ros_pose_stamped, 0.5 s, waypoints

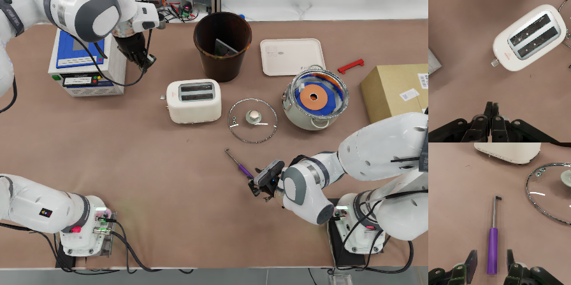R 141 -138 60, 50 44 -74, 67 -75 1, 40. L 416 245 377, -1 0 -100, -49 -87 0, 0. Camera -94 17 1061, 35 0 -94, -1 -100 -1
right_pose: {position: {x: 0.1415, y: -0.1382, z: 0.0601}, orientation: {x: -0.872, y: -0.334, z: -0.336, w: 0.124}}
right_gripper: {position: 0.0404}
left_pose: {position: {x: 0.4165, y: 0.2448, z: 0.3773}, orientation: {x: 0.967, y: -0.254, z: -0.003, w: 0.000}}
left_gripper: {position: 0.0005}

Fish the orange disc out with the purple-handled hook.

right_pose: {position: {x: 0.1587, y: -0.1170, z: 0.0227}, orientation: {x: -0.878, y: -0.328, z: -0.327, w: 0.121}}
right_gripper: {position: 0.0399}
left_pose: {position: {x: 0.4165, y: 0.2449, z: 0.3773}, orientation: {x: 0.967, y: -0.254, z: -0.003, w: 0.000}}
left_gripper: {position: 0.0000}
